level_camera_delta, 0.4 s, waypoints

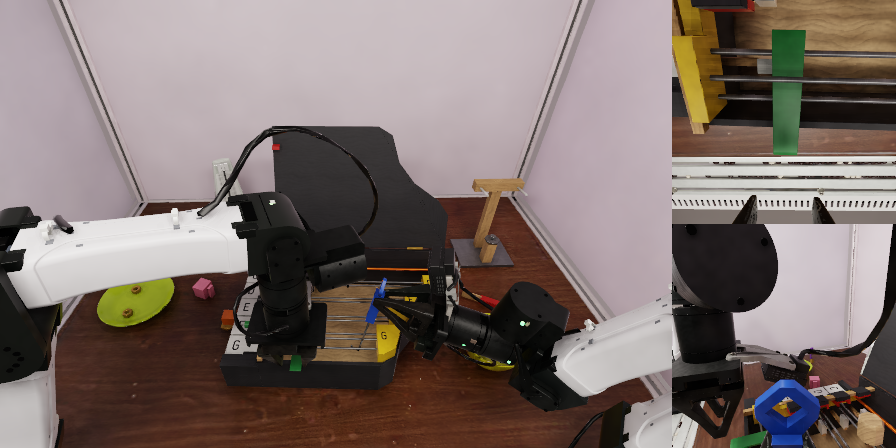R 65 411 340, -94 -17 28, 28 4 96, 14. L -68 482 290, -1 100 -1, 100 1 -3, 32. Camera 630, 0 62 78, 100 1 0

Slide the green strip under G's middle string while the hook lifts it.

R500496500500500501486 L501499499498500500501
